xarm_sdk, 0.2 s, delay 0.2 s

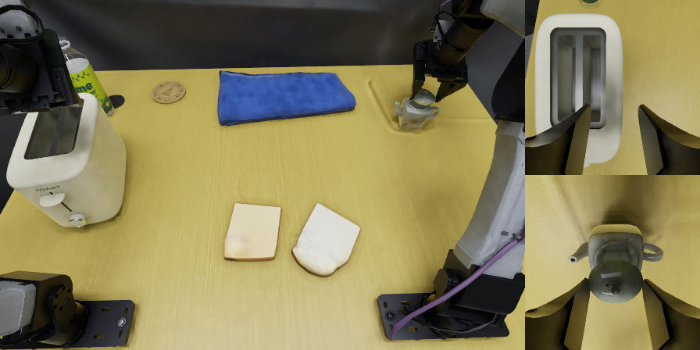R 470 -413 106, 31 -6 -95, -20 -98 0, 55. L 292 314 249, 74 16 -66, 20 -98 -1, 49. Camera -81 -9 557, 58 -1 -82, -2 -100 0
right.set_servo_cartesian([469.9, -412.8, 106.2, 180.0, -18.7, -11.5])
right.set_gripper_position(535)
left.set_servo_cartesian([292.3, 313.6, 249.1, -179.1, -48.8, 10.9])
left.set_gripper_position(476)

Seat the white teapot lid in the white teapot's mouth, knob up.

right.set_servo_cartesian([478.8, -418.1, 92.5, 179.6, -19.3, -10.6])
right.set_gripper_position(470)
left.set_servo_cartesian([292.4, 313.6, 249.3, -179.1, -48.8, 10.8])
left.set_gripper_position(488)
